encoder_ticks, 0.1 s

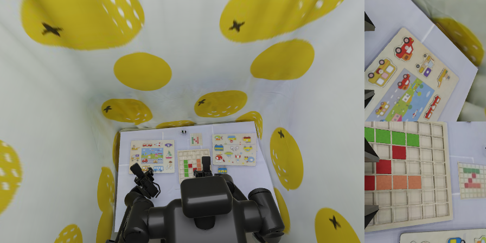R joints 19 -19 30 -133 -72 50 -75, 233 -53 56, 42 8 -90, -3 -99 -10, 59. L joints 43 28 4 -144 72 30 71, 239 306 91, 47 33 -82, 58 -82 0, 79. Camera 51 57 1249, 41 -1 -91, -7 -100 -2
2259,1831,2394,536,1234,2617,1194,59,2543,2366,2097,409,2865,2393,2859,79

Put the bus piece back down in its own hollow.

2296,1809,2375,515,1267,2574,1201,60,2543,2366,2097,409,2865,2393,2859,80
